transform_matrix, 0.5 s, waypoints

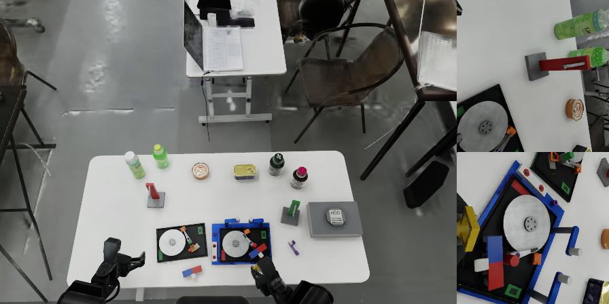R 335 -144 79, 59 39 -71, 55 -84 0, 16. L 381 321 154, 72 -17 -67, -23 -97 0, 105. Camera 70 -49 1437, 49 2 -87, 3 -100 0
right matrix: 0.591 0.550 0.591 0.335 0.389 -0.835 0.389 -0.144 0.707 0.000 -0.707 0.079; gripper: 0.016
left matrix: 0.654 -0.229 0.721 0.381 -0.150 -0.974 -0.173 0.321 0.742 0.005 -0.671 0.154; gripper: 0.105

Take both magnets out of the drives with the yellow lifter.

right matrix: 0.582 0.573 0.577 0.362 0.408 -0.819 0.402 -0.178 0.704 0.002 -0.710 0.080; gripper: 0.000
left matrix: 0.654 -0.228 0.722 0.381 -0.150 -0.974 -0.172 0.321 0.742 0.004 -0.671 0.153
